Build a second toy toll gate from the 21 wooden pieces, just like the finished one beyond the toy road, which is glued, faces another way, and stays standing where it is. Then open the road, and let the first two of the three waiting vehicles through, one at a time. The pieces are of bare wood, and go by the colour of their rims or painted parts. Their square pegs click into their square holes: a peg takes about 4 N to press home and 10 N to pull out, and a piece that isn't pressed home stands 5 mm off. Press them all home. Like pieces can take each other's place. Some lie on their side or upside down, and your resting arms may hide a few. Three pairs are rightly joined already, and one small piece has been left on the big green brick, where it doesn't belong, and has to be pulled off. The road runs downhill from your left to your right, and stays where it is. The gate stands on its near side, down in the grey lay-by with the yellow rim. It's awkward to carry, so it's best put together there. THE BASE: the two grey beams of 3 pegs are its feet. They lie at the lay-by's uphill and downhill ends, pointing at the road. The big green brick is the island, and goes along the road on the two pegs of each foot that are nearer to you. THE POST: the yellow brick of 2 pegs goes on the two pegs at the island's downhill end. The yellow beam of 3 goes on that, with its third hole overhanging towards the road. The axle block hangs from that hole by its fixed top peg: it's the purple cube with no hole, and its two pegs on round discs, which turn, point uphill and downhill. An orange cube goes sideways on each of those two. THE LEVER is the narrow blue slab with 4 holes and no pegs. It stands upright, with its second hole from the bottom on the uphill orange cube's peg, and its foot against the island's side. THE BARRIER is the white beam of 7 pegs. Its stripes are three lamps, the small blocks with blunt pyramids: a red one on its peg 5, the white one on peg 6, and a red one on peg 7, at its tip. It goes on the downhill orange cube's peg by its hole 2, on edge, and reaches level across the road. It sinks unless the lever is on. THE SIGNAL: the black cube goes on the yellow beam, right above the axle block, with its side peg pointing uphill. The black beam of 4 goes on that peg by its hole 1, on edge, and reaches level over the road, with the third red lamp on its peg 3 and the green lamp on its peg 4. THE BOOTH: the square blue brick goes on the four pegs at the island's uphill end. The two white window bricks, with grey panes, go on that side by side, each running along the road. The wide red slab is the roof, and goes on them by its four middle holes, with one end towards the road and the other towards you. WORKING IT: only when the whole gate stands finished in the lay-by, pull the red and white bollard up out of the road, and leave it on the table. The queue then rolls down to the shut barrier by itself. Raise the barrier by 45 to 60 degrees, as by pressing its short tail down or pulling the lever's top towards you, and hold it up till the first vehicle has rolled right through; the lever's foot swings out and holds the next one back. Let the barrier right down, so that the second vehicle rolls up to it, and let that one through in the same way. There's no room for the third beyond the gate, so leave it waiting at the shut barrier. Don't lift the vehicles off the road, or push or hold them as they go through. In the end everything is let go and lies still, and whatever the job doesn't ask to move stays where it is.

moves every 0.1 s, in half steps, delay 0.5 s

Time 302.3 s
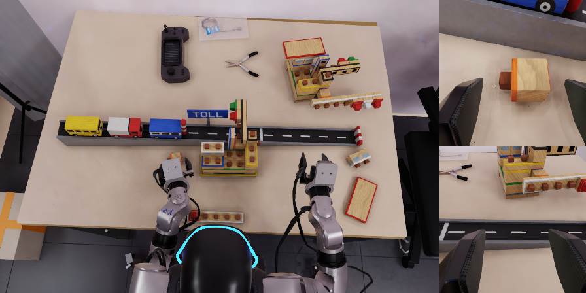C570 R561709322503527596600501497051e565711238 L462739326481550584597500523067e457725249

L497510510
L497510510
L498506508
L497502505
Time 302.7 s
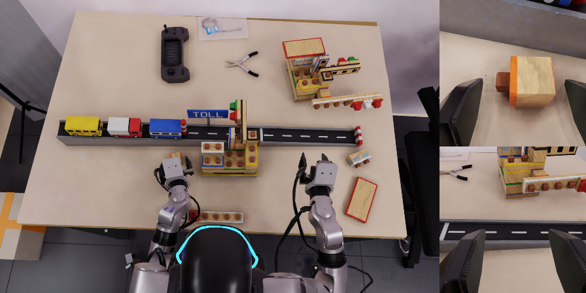C570 R561709322503527596600501497051e565711238 L462741328481550584597500522067e457725249

L498498503502498501460
L499498502502498501460
L499498502502500501460
L499498502500500500460
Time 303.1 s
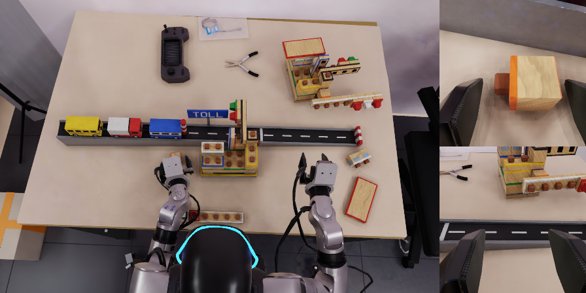C570 R561709322503527596600501497051e565711238 L462743329481551584597500522067e457725250

L499500502500500500460
L497500501500500500460
hold
hold
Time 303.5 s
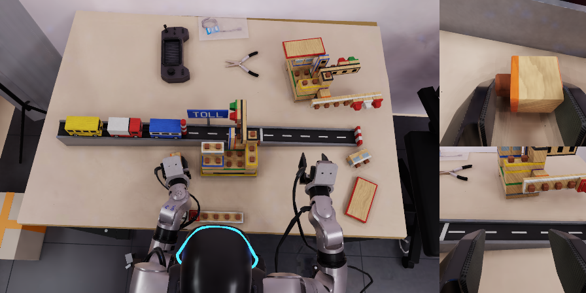C570 R561709322503527596600501497051e565711238 L462743329480550584597500523043e457725250

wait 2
R472496493496486502500 L503470495506508506490
R443492486491470504500 L505442487514518512490
R420490479487460506500 L509432480519526515490
R416492477484456507500 L516440477521532516490
R413490478486456508500 L517452478522534517490
R416490477486456508500 L514460476524534518490
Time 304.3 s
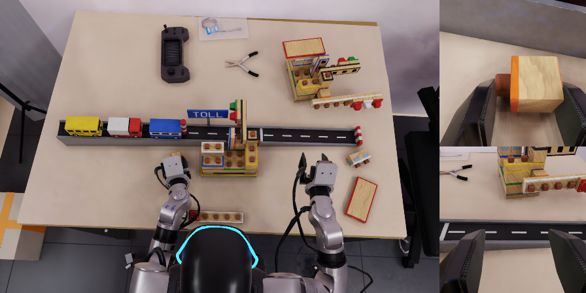C570 R561709322502527596600500498051e565710238 L461742330481549585598501522043e455725249

R414492476485456510500 L513462477526534519490
R415494475483456509500 L513462477527532518490
R415494475482456508500 L512462479527532518490
R418496474482456508500 L512462479527532518490
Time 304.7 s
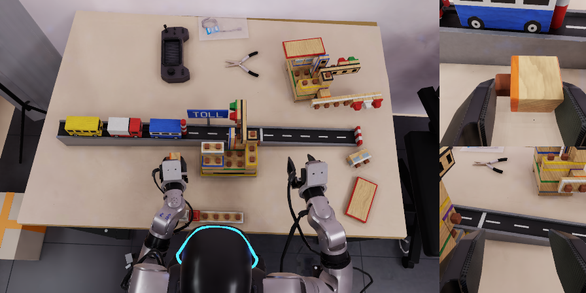C570 R547707319478534592597503522051e568707240 L463732326492537592599510504043e448724246

R418498474482456508500 L509462480526532519490
R419498472482458508500 L510462478526532519490
R419498472482458508500 L508462477526532519490
R419498472480456507500 L506462478527532518490
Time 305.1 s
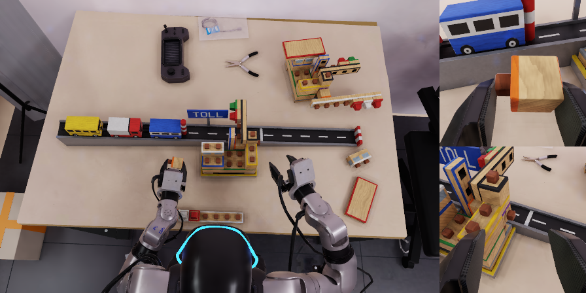C570 R533703316454538580588509546051e569703245 L465727322509524597596522485043e438720240

R421498473481456505500 L503462479528530519490
R421496473481456505500 L500464479527530520490
R421498473480458507500 L502466480527530520490
R421496473480458507500 L500466479527530520490
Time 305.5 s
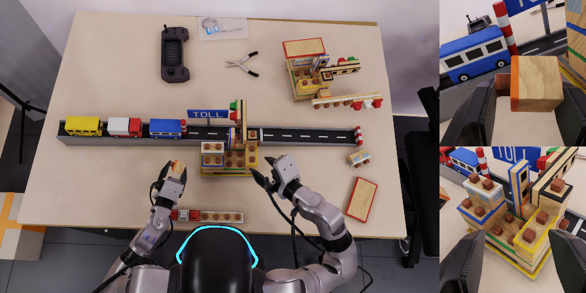C570 R518701312434541562573516567051e568700253 L468722317528513595588536469043e431715236

R423498474481458505500 L500466479527530520490
R424496475484458504500 L499466478527530522490
R423496477484458504500 L500466479525530521490
R425496478484460504500e455472546 L500468479525528521490
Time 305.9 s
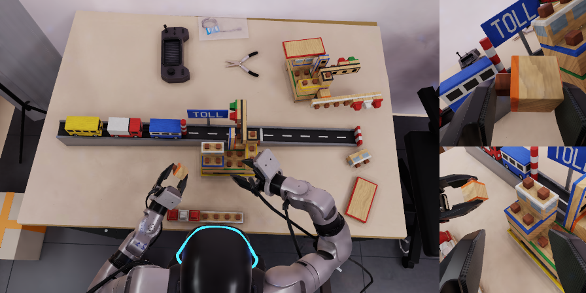C570 R504699308419543539552523582051e564697263 L470716313546503589576550459043e426710234

R450498487487474502500e471476530 L495478488517518514490
R455500490490480501500 L494480490516516512490
R454500488492482502500 L493480492516516512490
R451496488494482503500 L493478492518516513490
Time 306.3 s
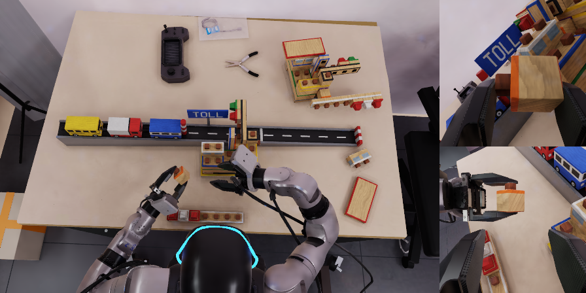C570 R490697303410542512528533590051e558694272 L472711309564498577560565453043e422705234

R471496495496488502500 L493484496513508510490
R485496498499494502500 L494480494515510511490
R493496500 L495478493515514513490
R494492499 L493476492517516514490
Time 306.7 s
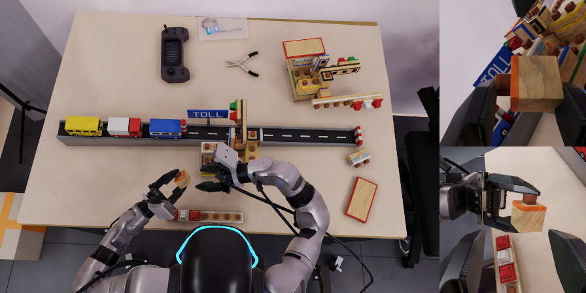C570 R481697300409542496514539591051e552691277 L473708305574496567547574452043e420702236

R494492499 L492484498511508509490
R495492497 L491484499510506506490
R497494498 L492484498512508507490
R498496496 L492482498513510510490
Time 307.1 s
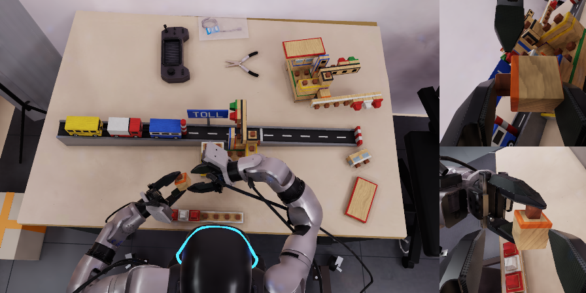C570 R478698300409541492510540591051e549691279 L474706303581496559538580454043e419701237

L492482498513512510490
L493484500511508509490
L491486504507502504490
L490490506
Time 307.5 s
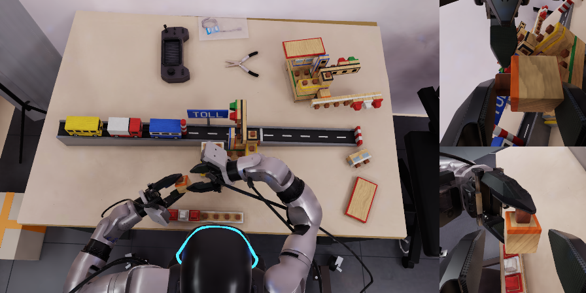C570 R477697300409541491509540591051e548691279 L475704301586497552530584455043e418699239

L488490509
L488490509
L488490509
L488490509503494499490
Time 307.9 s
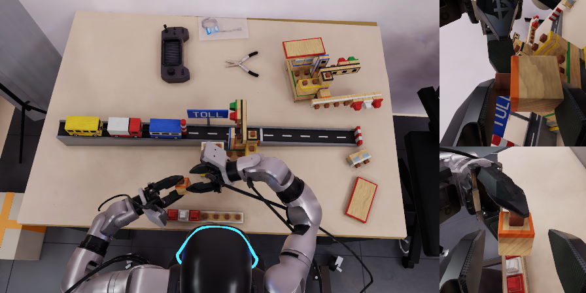C570 R477697299409541491509540591051e548691279 L476703299590499544522588458043e418698241

L492494507
L494496506
L498496503
L498498503
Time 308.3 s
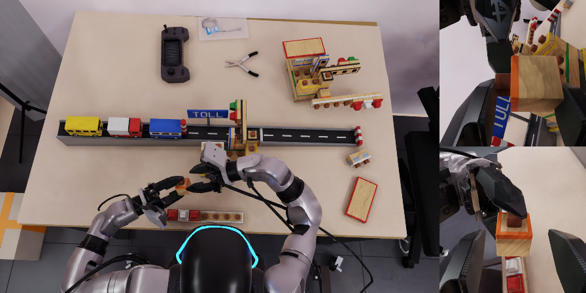C570 R477697299409541491509540591051e548691279 L475702300590499544522588458043e418697241

hold
hold
hold
R486506501
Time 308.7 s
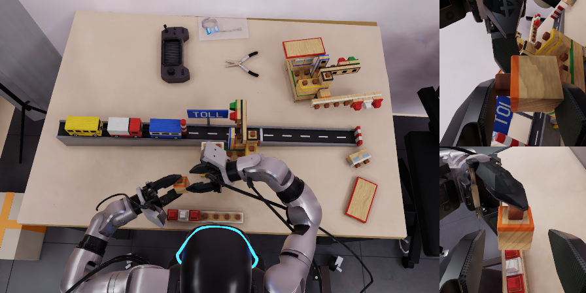C570 R477697299409541491509540591051e548691279 L474701300589498546523588459043e418697240

R473512498
R469516501
R479516504
R484514504
R485512503
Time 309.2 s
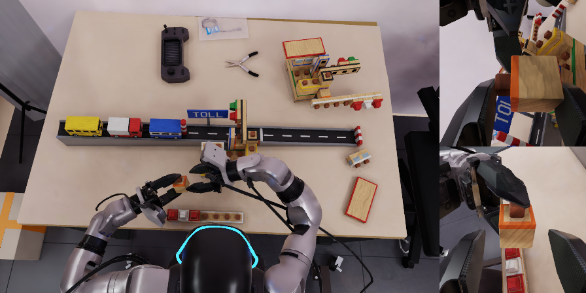C570 R476697299409540491508540591051e547691279 L474701301589498547523588459043e418697240

R485512503
R486512504
R491510504
R492510502
